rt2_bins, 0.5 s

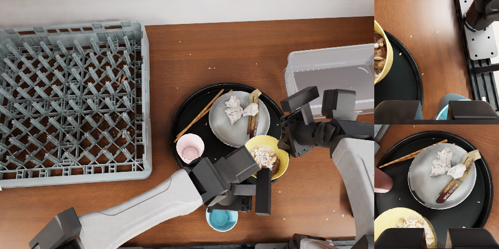R 270 -224 123, 37 44 -82, 49 -84 -23, 2. L 136 -58 118, -12 -41 -90, -99 16 5, 5. Camera 37 17 902, 36 1 -93, -3 -100 -2

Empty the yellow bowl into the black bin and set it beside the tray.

0 106 82 141 121 136 130 255 129 129 122 131 129 125 255
